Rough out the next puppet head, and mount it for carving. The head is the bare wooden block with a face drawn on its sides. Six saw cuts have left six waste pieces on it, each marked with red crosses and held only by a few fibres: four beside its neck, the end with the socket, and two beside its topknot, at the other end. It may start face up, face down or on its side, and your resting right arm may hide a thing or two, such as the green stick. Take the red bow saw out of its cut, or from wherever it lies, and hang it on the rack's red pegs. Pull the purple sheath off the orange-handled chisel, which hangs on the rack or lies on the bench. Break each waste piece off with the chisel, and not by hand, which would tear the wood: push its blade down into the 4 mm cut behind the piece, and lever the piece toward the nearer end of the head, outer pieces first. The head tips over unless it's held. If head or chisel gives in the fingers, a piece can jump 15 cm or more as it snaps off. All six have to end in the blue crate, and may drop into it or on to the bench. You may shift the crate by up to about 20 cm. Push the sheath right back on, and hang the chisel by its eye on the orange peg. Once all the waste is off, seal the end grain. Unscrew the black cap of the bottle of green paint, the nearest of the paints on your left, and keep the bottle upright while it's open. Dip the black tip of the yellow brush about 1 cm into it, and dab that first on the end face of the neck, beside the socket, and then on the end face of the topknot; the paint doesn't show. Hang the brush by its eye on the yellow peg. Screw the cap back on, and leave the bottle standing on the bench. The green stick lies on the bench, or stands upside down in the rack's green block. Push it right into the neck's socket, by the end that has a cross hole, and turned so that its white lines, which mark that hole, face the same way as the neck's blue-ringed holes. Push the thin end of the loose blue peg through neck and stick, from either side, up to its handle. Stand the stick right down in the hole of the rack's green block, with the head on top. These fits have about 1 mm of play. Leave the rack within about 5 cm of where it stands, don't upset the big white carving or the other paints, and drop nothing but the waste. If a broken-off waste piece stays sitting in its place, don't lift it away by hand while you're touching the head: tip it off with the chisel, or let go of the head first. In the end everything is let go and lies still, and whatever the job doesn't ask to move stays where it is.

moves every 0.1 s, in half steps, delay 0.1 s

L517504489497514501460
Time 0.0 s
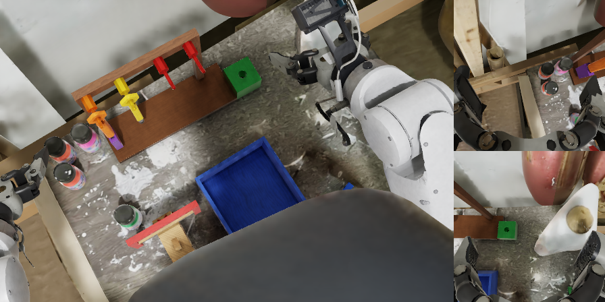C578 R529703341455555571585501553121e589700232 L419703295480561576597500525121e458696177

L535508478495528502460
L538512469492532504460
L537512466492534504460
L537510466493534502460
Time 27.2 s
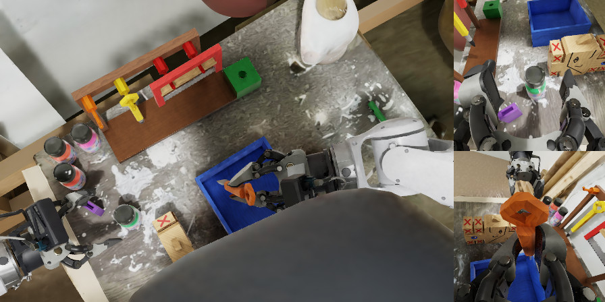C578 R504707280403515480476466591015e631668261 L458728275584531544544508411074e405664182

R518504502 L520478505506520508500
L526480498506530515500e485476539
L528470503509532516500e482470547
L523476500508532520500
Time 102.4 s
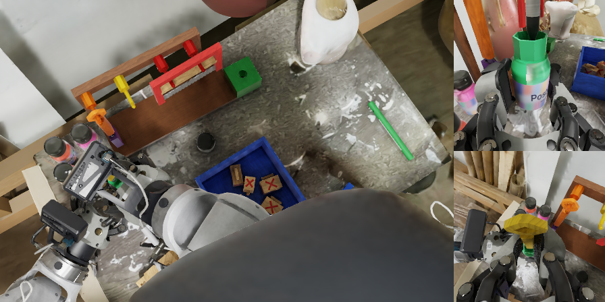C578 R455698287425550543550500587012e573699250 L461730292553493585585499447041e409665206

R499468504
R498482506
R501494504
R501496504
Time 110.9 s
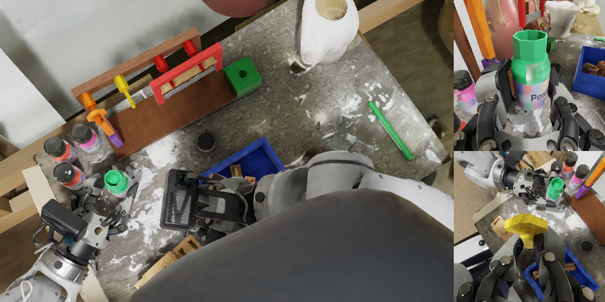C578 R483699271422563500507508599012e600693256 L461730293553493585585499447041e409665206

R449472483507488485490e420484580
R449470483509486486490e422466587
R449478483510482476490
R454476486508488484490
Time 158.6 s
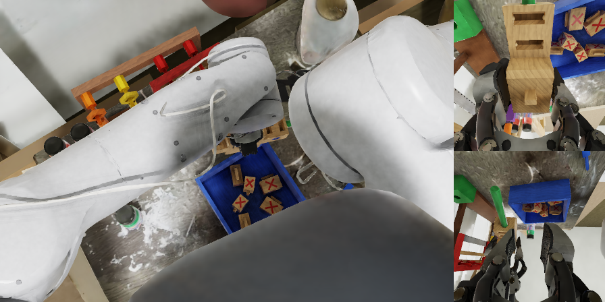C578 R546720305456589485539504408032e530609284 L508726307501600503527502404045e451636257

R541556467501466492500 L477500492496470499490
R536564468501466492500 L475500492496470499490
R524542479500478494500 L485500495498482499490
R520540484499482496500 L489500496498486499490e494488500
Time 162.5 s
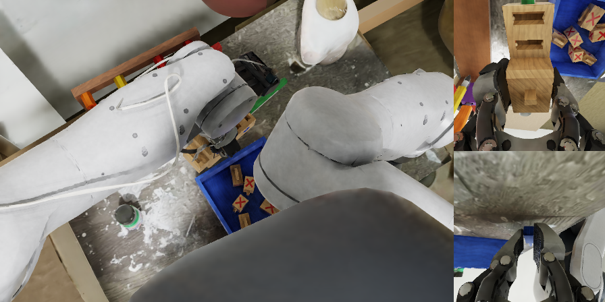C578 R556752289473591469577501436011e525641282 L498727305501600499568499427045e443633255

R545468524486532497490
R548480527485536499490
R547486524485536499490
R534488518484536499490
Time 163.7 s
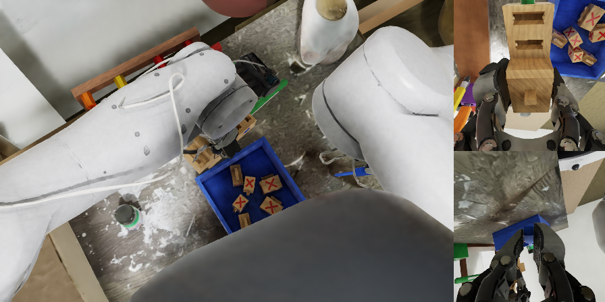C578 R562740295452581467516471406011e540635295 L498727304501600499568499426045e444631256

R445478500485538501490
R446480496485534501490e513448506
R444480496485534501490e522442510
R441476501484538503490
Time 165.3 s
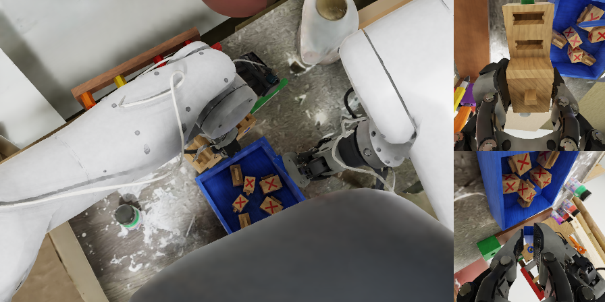C578 R526729294433574488444440443011e542609293 L498727304501600499568499427045e444630256

R482492511499506504490
R484494505e532484511
R485496507e544482515
R484492516
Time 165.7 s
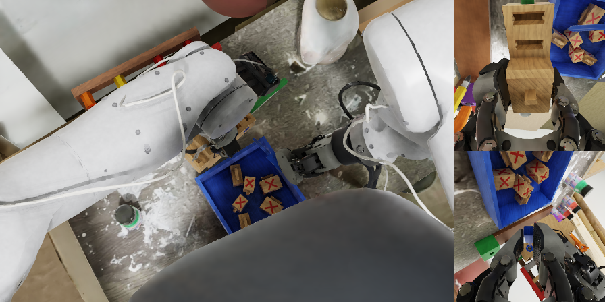C578 R524729295433573488443439445011e546607295 L498727305501600499568499427045e444630256

R490494511
R494498504e527490507
R495498502e527492507
R494494504
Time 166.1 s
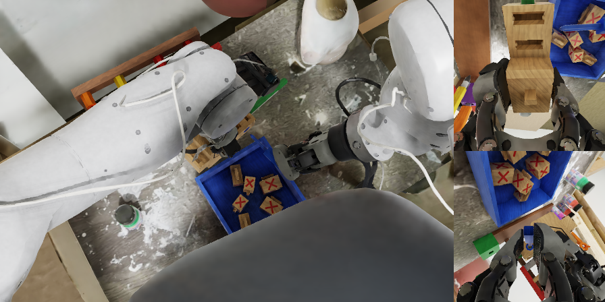C578 R523729296432573489443439445011e551605296 L498727305501600499568499427045e444630256

R495496502
R496496501
R497496501
R497496501
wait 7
R497502503498502499490
R496504505
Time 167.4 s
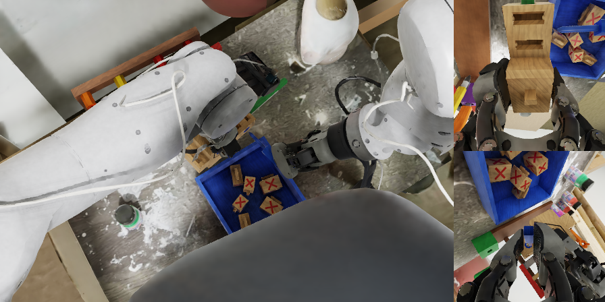C578 R522728297432572489443438446011e553605297 L498727305501600499568499427045e444630256

R496504505e538496513
R497504503e552494516
R492496510
R492498510
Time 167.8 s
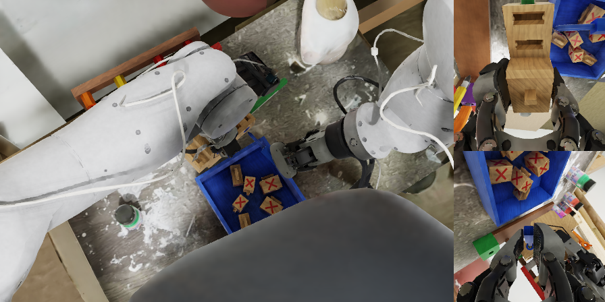C578 R521729297432573489443438447011e558604299 L498727305501600499568499427045e444630256

R495500509e530498506
R495500509e537498508
R491496514
R489498513
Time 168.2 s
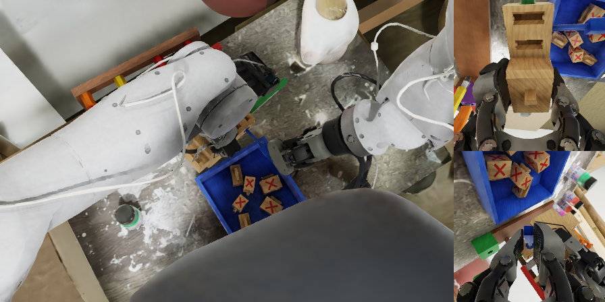C578 R520729298432572489443438447011e563604300 L498727305501600499568499427045e444630256

R492500510
R496500507e520500505
R497500503e521500505
hold
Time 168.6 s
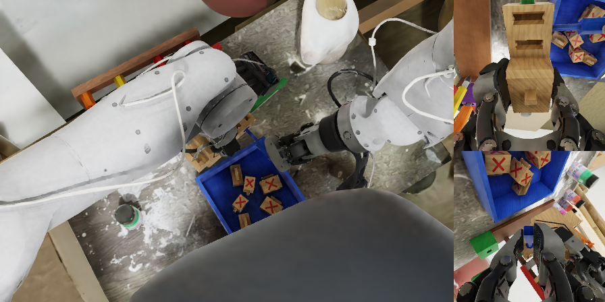C578 R519729300432573489443438446011e564604300 L498727305501600499568499427045e444630256

hold
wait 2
R490498511
R485498518
R486498516
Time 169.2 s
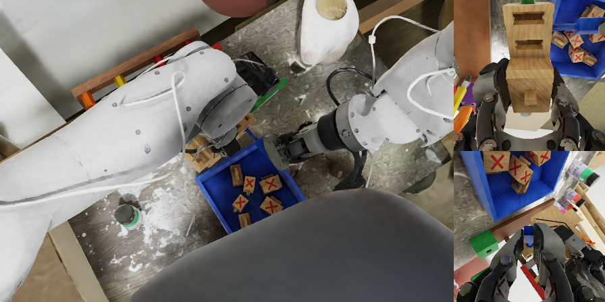C578 R518729301432573489442438447011e566604300 L498727305501600499568499427045e444630256

R487500514e516502503
R487500514e520504505
R489498513
R489500513
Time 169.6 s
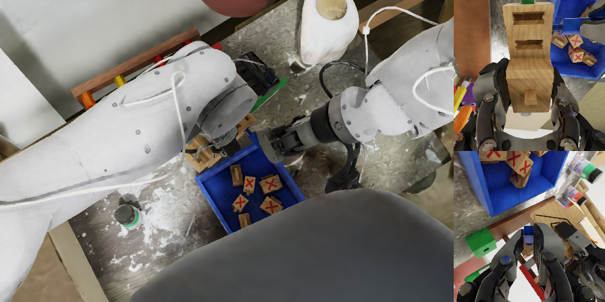C578 R516729303432573489443438446011e567604301 L498727305501600499568499427045e444630256

R492500512
R492500510
R490500511
R492500510e512502502
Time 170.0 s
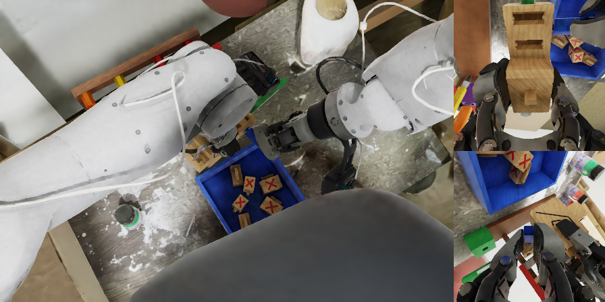C578 R515729305432573489443438446011e567605301 L498727305501600499568499427045e444630256

R496500507e514502503
R496498505
R498498506
R498498506
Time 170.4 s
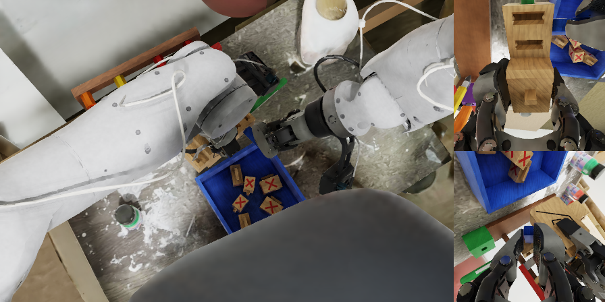C578 R514729305432572489443438446011e569605301 L498727305501600499568499427045e444630256

R498498506
R498498506
R498498506
R498498506
R499500504
R499500504
R499500504
R499500504
R499500504
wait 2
R499500502500502500520
R499500502500500500520
R501500498500500500515
R504502489 L497498503
R505504487 L497498503
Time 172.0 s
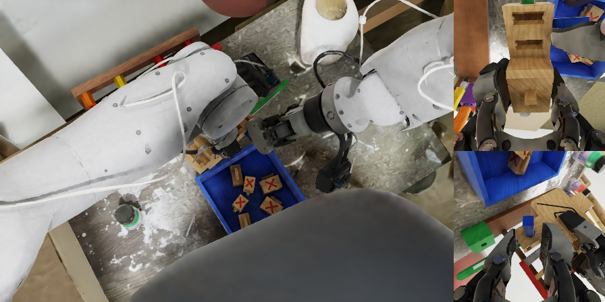C578 R513728307431572491443438447029e569605301 L498727304501600499568498426045e444630256

R505504487
R505504487 L497498503
R525484489 L497498503
R543464491
R543462504497508509505
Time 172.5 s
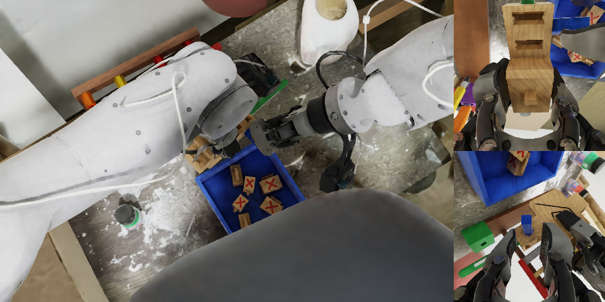C578 R516726307431572490443438447029e571604301 L498727304501600499568499426045e444630256

R531468508495518520505
R525480508492524523500e591520506
R517484506494524525500e598532504
R512484508492526529500 L508496494498492487490
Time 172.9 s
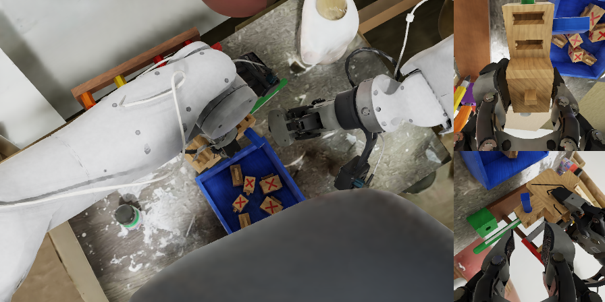C578 R521719310421561498446429454034e583603300 L498727304501600499568499426045e443630255

R512486502490524528500 L517490487496484473490
R511490504491524527500 L520488484495482466490
R511490504493524527500e589554486 L521488482495482466490
R511490504493524527500e596560478 L521488482494482468490
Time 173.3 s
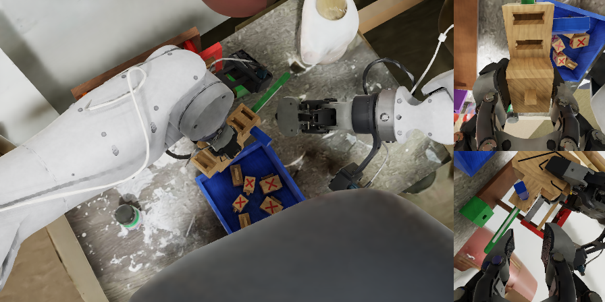C578 R522715313411544511455417466034e598611300 L501724302519598498574484434045e436632252

R514486509492526529500 L521488482494482468490
R513486506492524529500 L522488484495482466490
R511490506491524527500e563560471 L520488484495482466490
R511490504491524527500e562562466 L521488482494484468490
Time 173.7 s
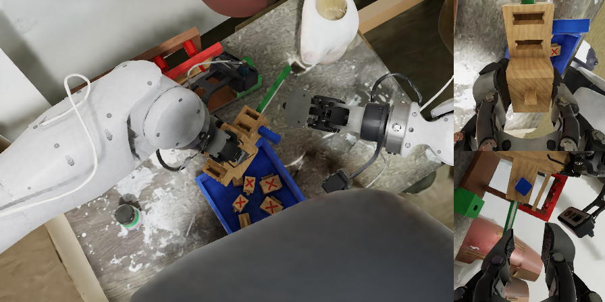C578 R524712316407525526468408476034e612622296 L506722299541591498576465445045e427636247

R513488506493524527500 L524486481494484468490
R509498499495512515500 L515492488496490480490e479532476
R501504490e523520482 L512494489498490482490e483532475
R499502491e526516479 L517492489496488480490
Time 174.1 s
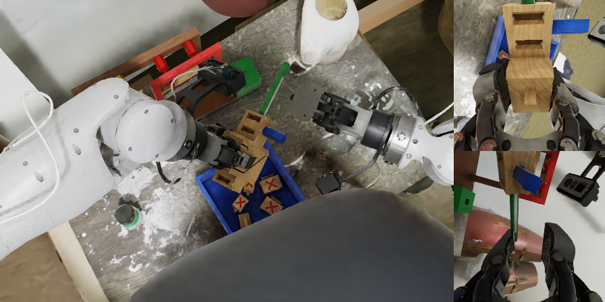C578 R526710317408513537479404483034e620631292 L509719297557582501573450454045e421642241

R502500494 L515494488494490479490
R499502491 L511496493498494487490
R497504490 L508494494498494489490
R497504490e515512486 L511492493496492486490
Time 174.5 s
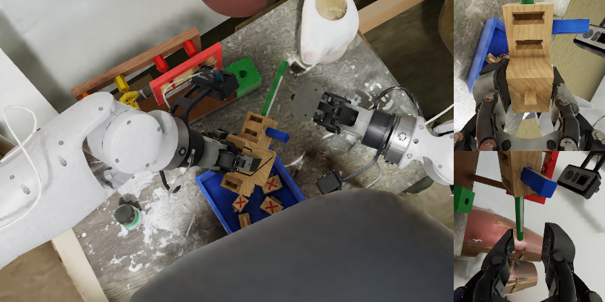C578 R526710318408513538479404483034e623632289 L511718295566575503570441459045e418646237

R497502490e518514483 L511492491497492484490
R500502494 L514492490498492482490
R499502491 L509496492499494489490
R497502490 L504500495
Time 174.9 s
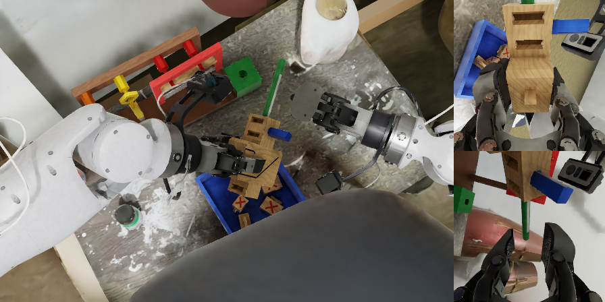C578 R526710318408513538479404483034e625634287 L513716294572569505566434464045e416648234

R497502490 L504498499
R497502490
R497502490
R497502490
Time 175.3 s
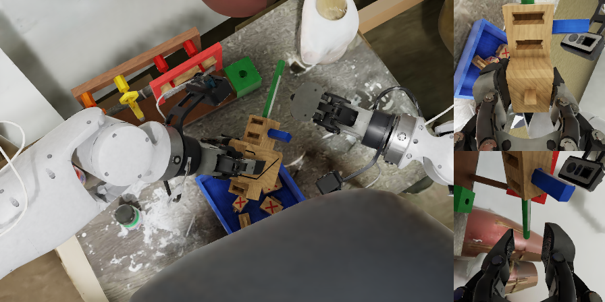C578 R526710318408513538479404483034e625634287 L513716294573568506566433465045e415649233

R498502493
R499502496
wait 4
R484504503
R467508510497500501500
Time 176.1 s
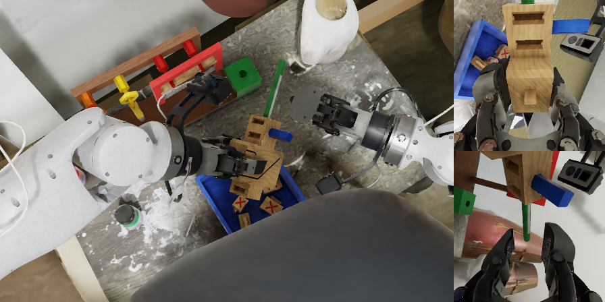C578 R526710317408514537479404483034e624634288 L513716294573568506565433465045e416649233

R459508516
R458508513497498501500e478520516
R470504509e492520504
R483500507
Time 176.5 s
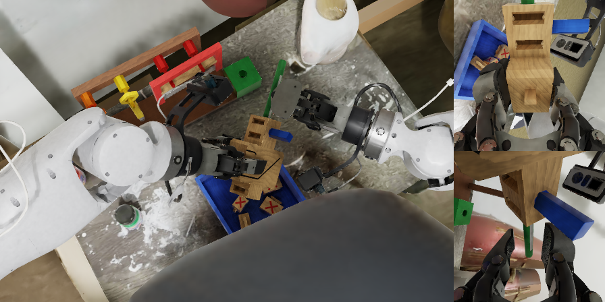C578 R518712319408514536480403485034e619636292 L513716294573568506565433465045e416649233

R494502504499500502466
R497500501500500500466
R497500501500500500480
R498498499500500500490
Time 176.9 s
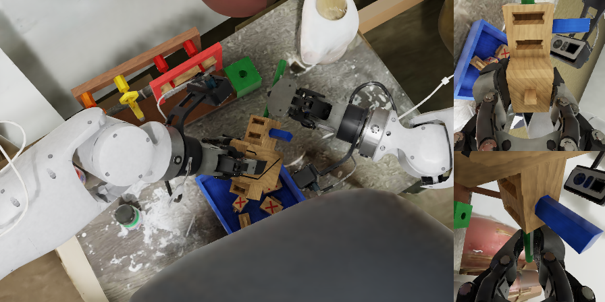C578 R517712320408514537480403486011e619638292 L513716294573568506565433465045e416649233

R498498499500500500490
R498498499500500500490
L500500500500500500524
L500500500500500500524
L500500500500500500521
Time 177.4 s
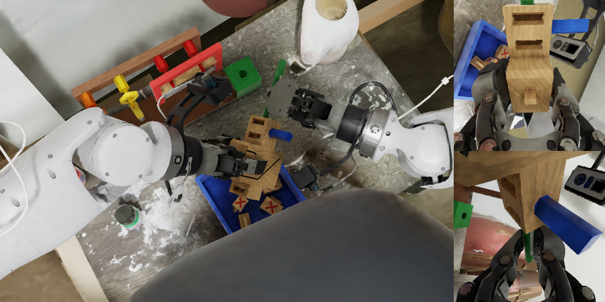C578 R517712320408514537479403486011e619638292 L513716294573568506565433465055e416649233

L498502499500502500505
hold
L496504499
L498502499
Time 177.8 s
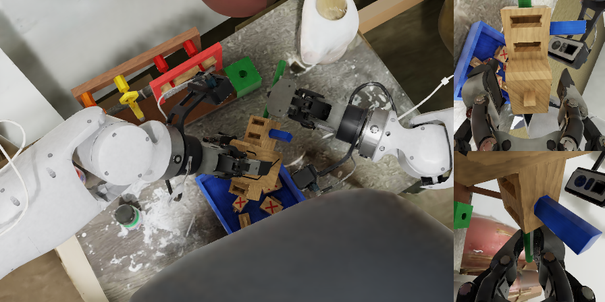C578 R517712320408514537479403486011e619638292 L514716294574567506564433464068e415649233

L478484497
L458466494
L438462502508494503500
Re512510489 L432468507514492503500
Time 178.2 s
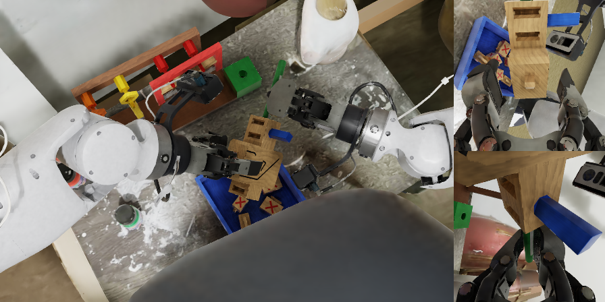C578 R517712320408514537480403486011e619638292 L508711294573568506565433464068e412646231

Re515512488 L454484503509494503500
R504502501 L463500509516492503500
R503504499 L457510515526488505500
L445516513529484508500
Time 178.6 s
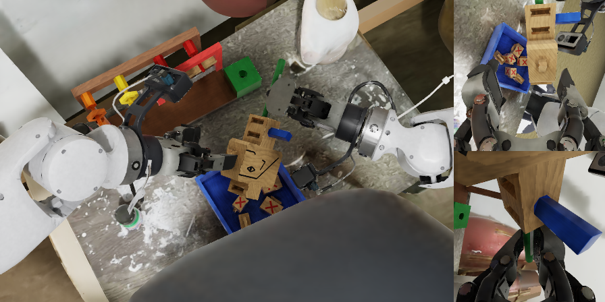C578 R517712320408513537480403485011e620639290 L499708296571567520568439460068e406644223

L448516510530484506500e476514441
R490506503490510505490 L450518510528484505500e481518443
R478510507480518508490e489526502 L451520513528482505500
R479506499464512517490e499524496 L459522516530484506500
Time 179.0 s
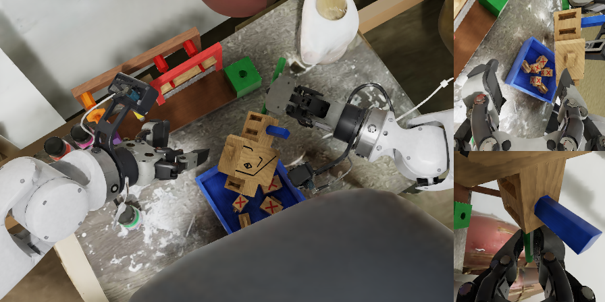C578 R516712321410513541481402491011e620640291 L488711301565563543576452456068e401646213

R493502496451508526490 L464528513528484505500
R503502499434510532490 L478538516528484505500
R504502501419512538490 L490546518527484507500
R502498501421512539490e526520473 L515556518521488505500
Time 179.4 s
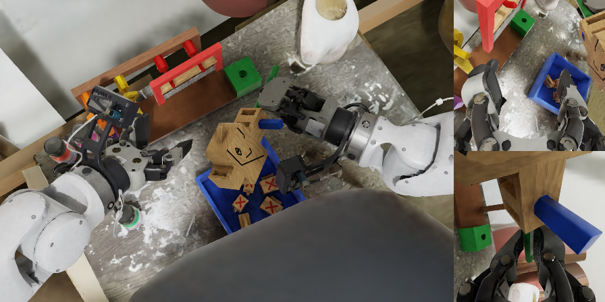C578 R514713321410513542501405532011e620643290 L482715306556553564583466456068e401650208

R502498501426512536490e529524470 L537560517516492503500
R506500500444510529490 L540554514512494502500
R503502497449508527490 L542550512508494501500e539556515
R503502499442508527490 L545552515508494503500e545558517
